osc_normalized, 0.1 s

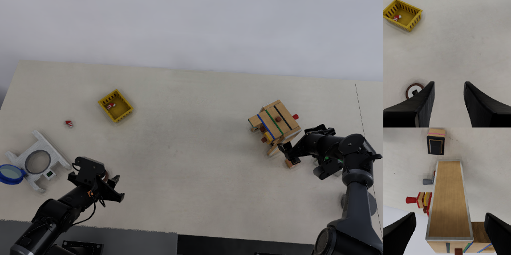R 378 -343 176, 43 27 -86, -52 86 1, 95. L 235 215 161, 58 -20 -79, -33 -95 0, 39. Camera 71 -36 966, 39 2 -92, 6 -100 0

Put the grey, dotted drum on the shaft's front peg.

[0.002, 0.001, -0.004, -0.001, 0.000, -0.005, -0.93, 0.000, 0.000, 0.000, 0.000, 0.000, 0.000, 0.24]
